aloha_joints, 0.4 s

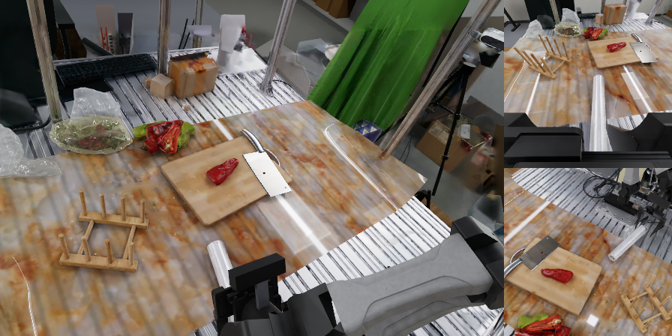R joints 69 74 38 -36 50 68, 180 176 89, 79 -10 -61, -13 -99 0, 74. Camera 33 419 726, 49 -54 -69, -55 -80 23
[1.204, 1.299, 0.656, -0.628, 0.879, 1.191, 1.00]

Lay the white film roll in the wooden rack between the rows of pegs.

[1.281, 1.336, 0.659, -0.795, 0.945, 1.420, 1.00]
